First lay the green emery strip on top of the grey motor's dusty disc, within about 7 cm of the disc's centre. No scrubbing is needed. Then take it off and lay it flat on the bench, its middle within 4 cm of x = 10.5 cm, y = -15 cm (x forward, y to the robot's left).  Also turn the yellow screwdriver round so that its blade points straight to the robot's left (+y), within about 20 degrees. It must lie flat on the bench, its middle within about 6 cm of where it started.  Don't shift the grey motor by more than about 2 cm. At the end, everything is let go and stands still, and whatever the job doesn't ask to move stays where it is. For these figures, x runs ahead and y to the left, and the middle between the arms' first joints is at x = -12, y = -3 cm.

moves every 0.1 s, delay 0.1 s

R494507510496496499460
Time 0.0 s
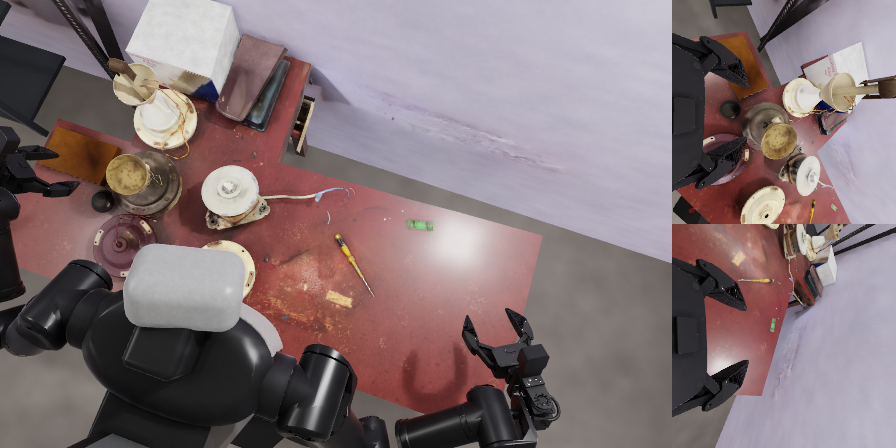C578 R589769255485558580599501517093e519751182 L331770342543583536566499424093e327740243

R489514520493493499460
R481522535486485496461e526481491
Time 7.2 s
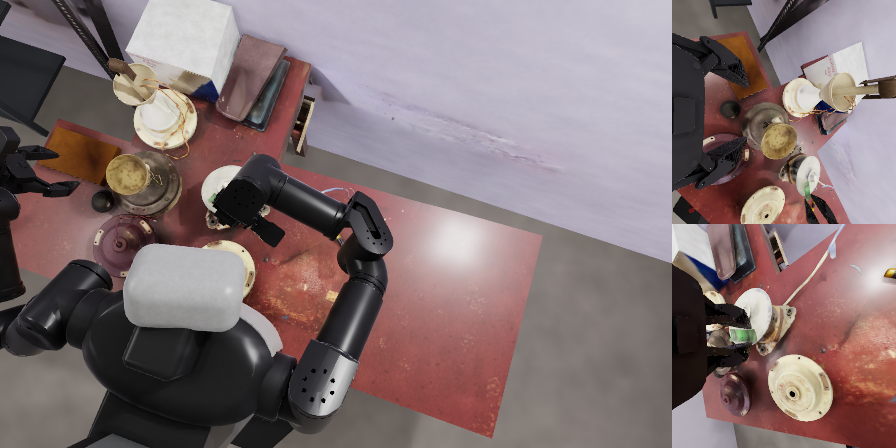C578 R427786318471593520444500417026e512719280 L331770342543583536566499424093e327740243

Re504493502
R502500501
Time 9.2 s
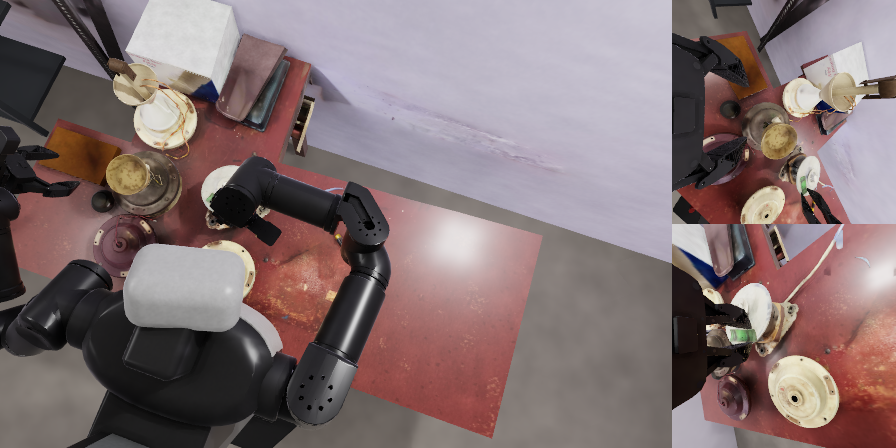C578 R425790320470593520444500417026e512711283 L331770342543583536566499424093e327740243

hold
R500499500
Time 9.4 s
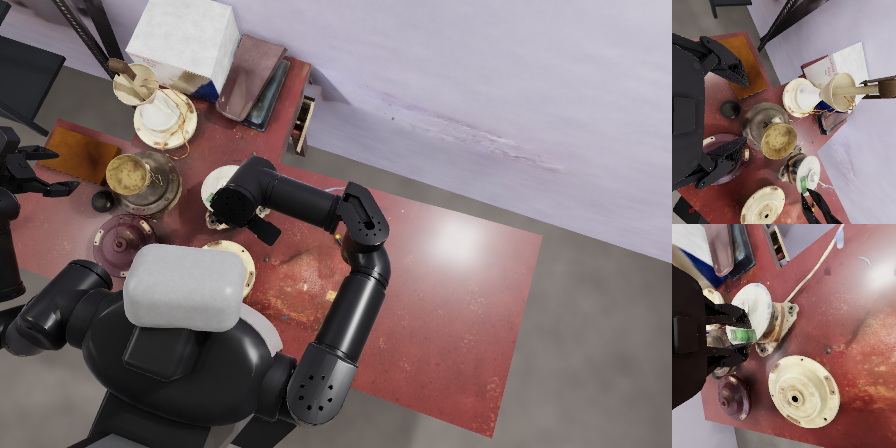C578 R425790320470593520444500417026e512711283 L331770342543583536566499424093e327740243

hold
hold
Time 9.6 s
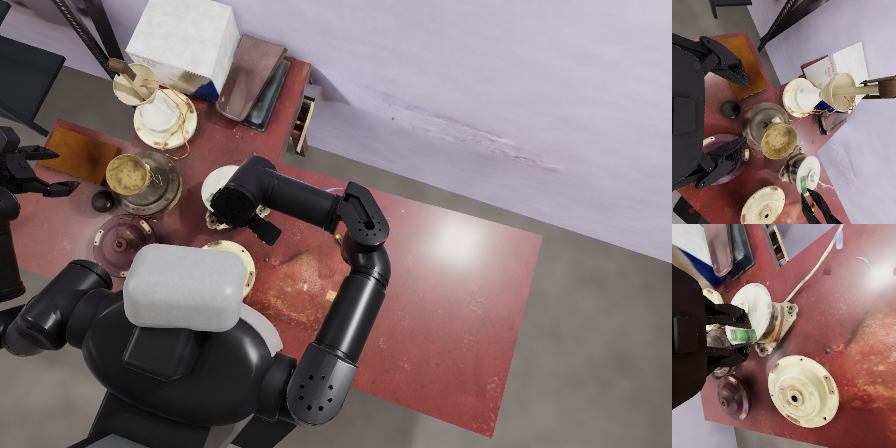C578 R425790320471593520444500417026e512711283 L331770342543583536566499424093e327740243

R499499500500500500516
R499499500500500500516
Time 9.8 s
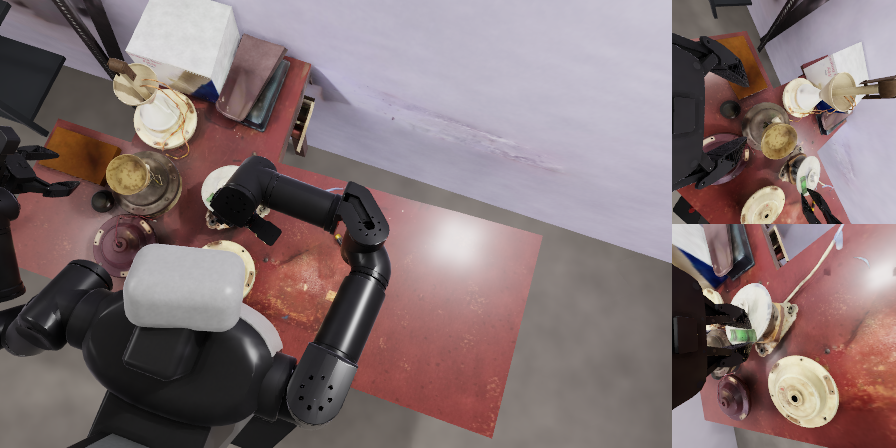C578 R425790320471593520444500417026e512711283 L331770342543583536566499424093e327740243

R500496500501500500514
R500492500501500500506
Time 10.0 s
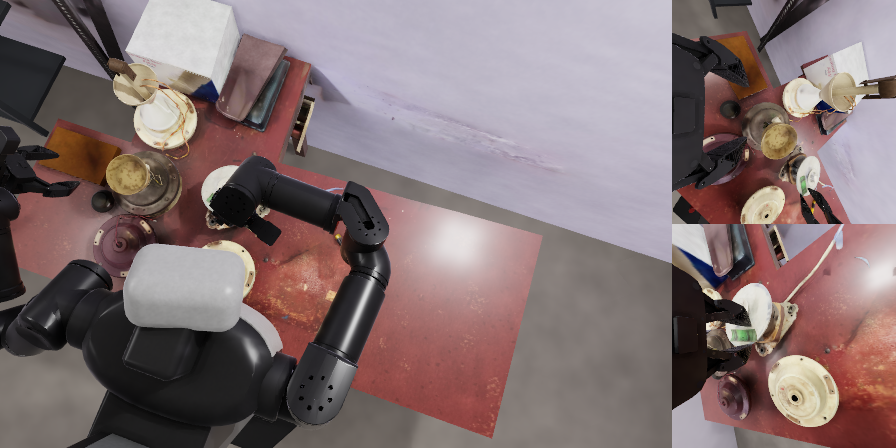C578 R425790320471594520444500417037e512711283 L331770342543583536566499424093e327740243

R499486500
R501483502
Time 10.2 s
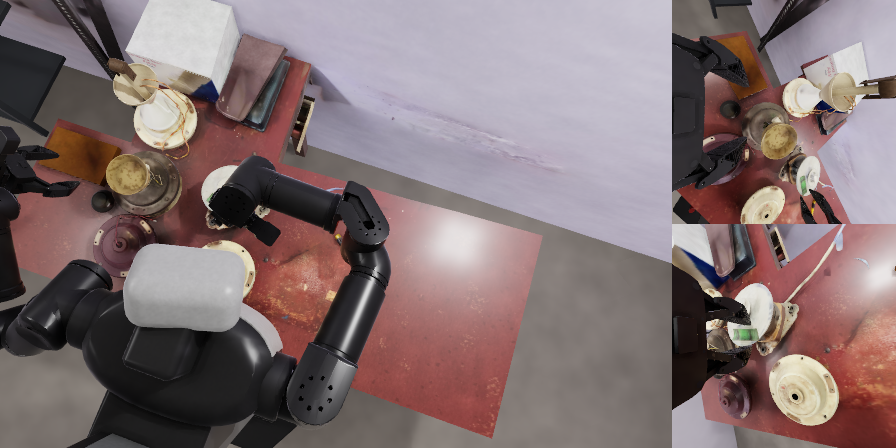C578 R425788319471593520444500417040e512710284 L331770342543583536566499424093e327740243

R500486502
R500490501
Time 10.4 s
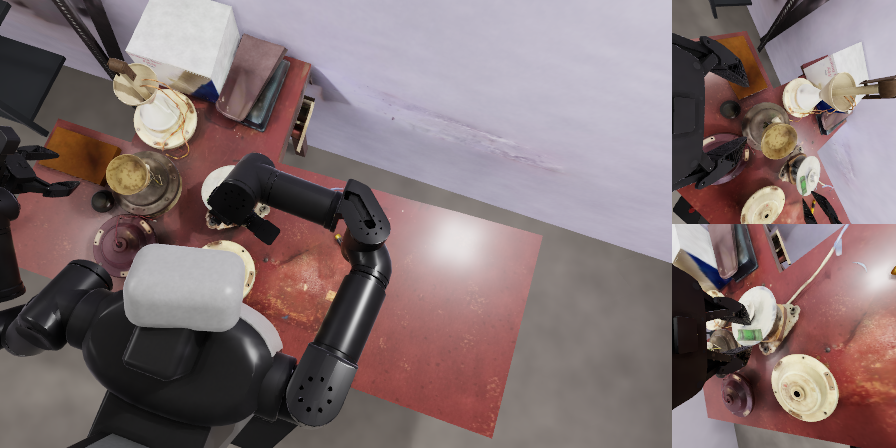C578 R425785320471593520444500417040e513708284 L331770342543583536566499424093e327740243

R500495500e502491502
R500497500e502493501
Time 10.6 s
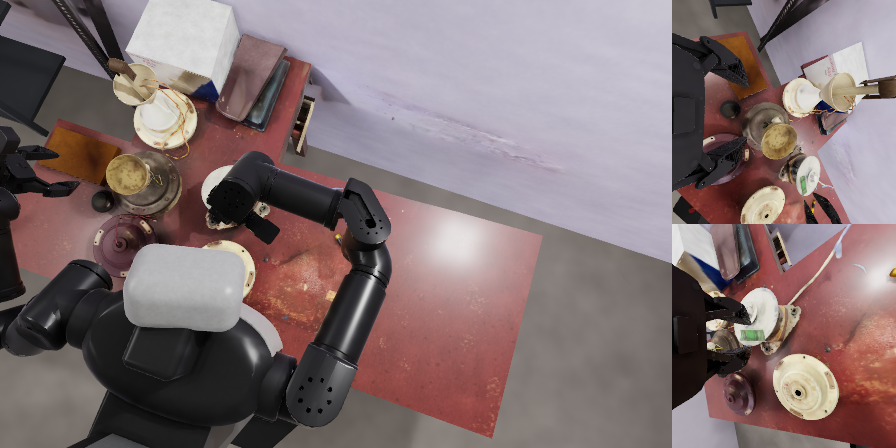C578 R424783320470593520444500417040e513707284 L331770342543583536566499424093e327740243

R502500500
R502501499
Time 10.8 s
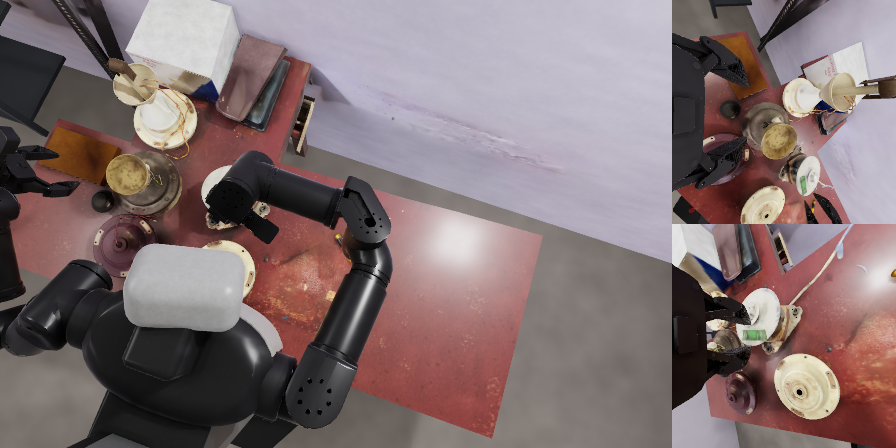C578 R424783320470593521444500417040e513706285 L331770342543583536566499424093e327740243

R502501499
R502501499
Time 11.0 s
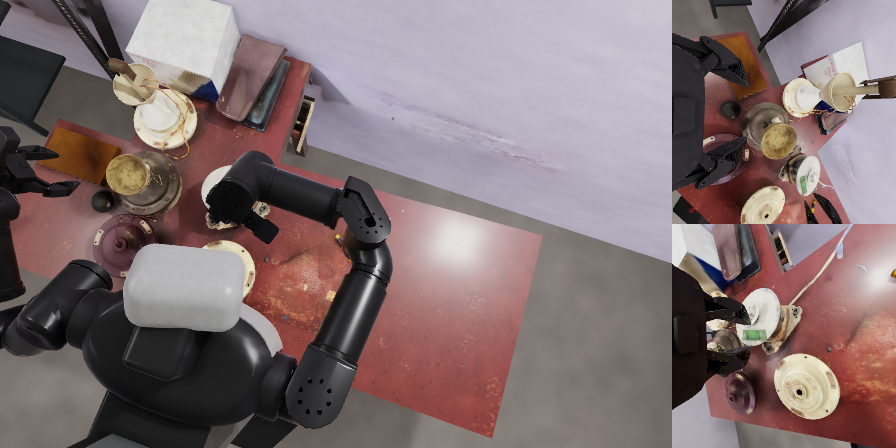C578 R424783320470593521444500417040e513706285 L331770342543583536566499424093e327740243

hold
hold
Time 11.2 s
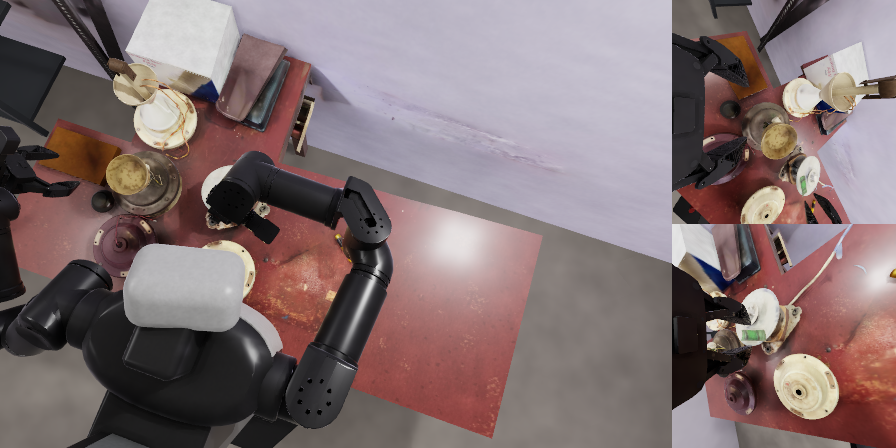C578 R425783320470593521444500417040e513706285 L331770342543583536566499424093e327740243

hold
R501507500
R502513500
R502516499
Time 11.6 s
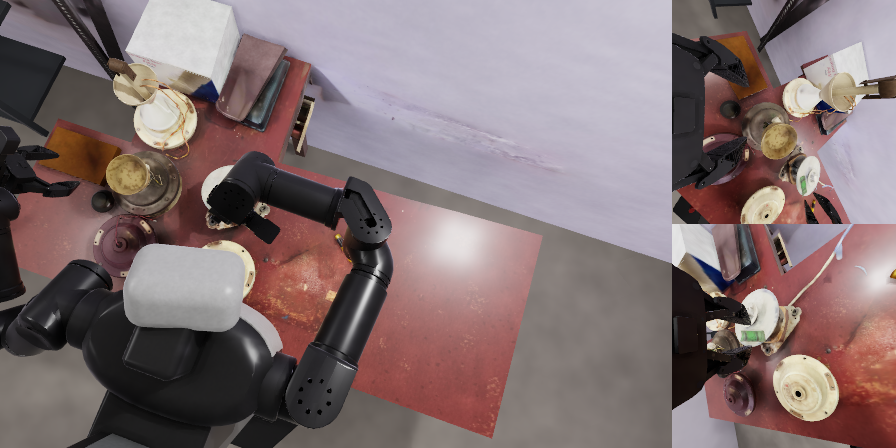C578 R425784320471593521444501417040e513707284 L331770342543583536566499424093e327740243

R501516498
R500512499
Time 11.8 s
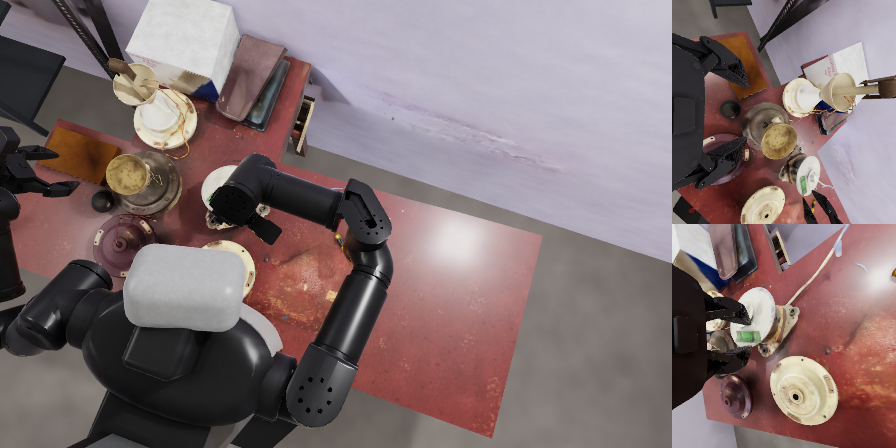C578 R425787320471593521444501417040e513708284 L331770342543583536566499424093e327740243

R500509499
R499504500
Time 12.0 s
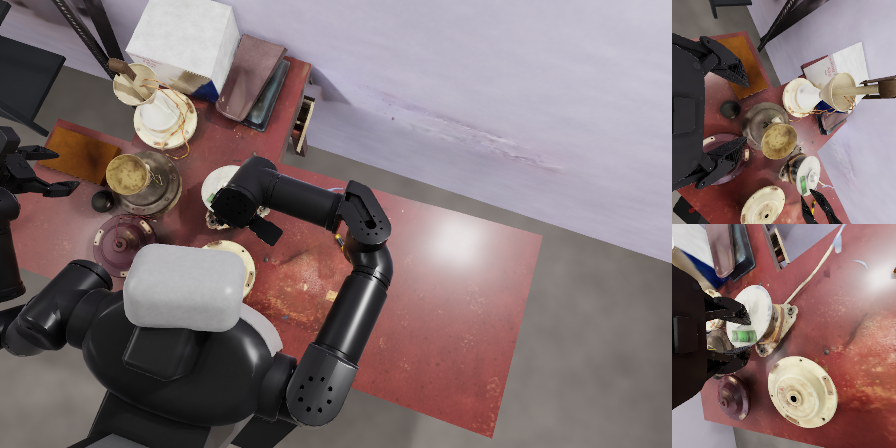C578 R426790320471593521444501417040e513709284 L331770342543583536566499424093e327740243

R500502499
R499501500
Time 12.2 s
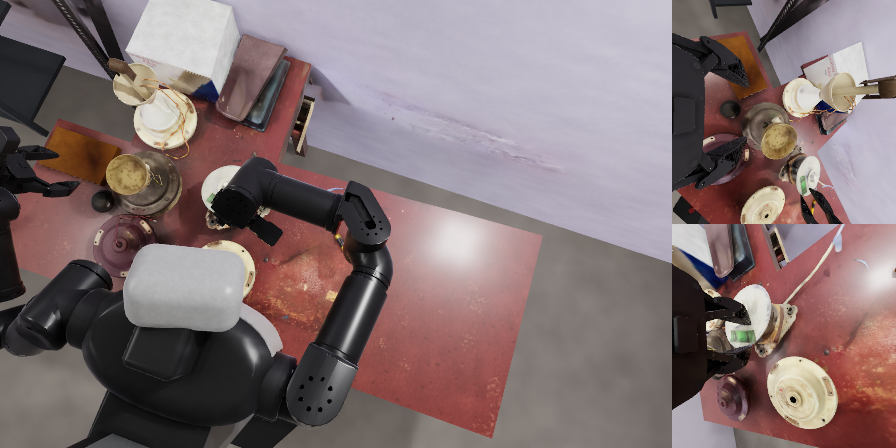C578 R426790320471593521444501417040e513710283 L331770342543583536566499424093e327740243

hold
R499501500500500500460
